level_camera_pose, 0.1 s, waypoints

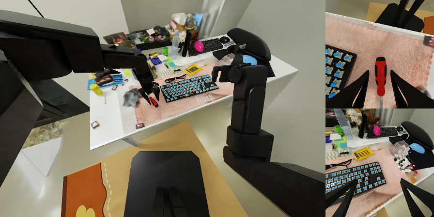R 303 301 384, 10 56 82, 99 -13 -3, 99. L -51 425 296, 30 87 -39, -81 1 -59, 48. Base. Camera 447, 0 86 50, 100 0 0
R576575346510556582599487497099 L487606324530587461419501441048 B500500500

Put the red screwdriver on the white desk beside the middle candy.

L487608324530587460419501441048 B499500500
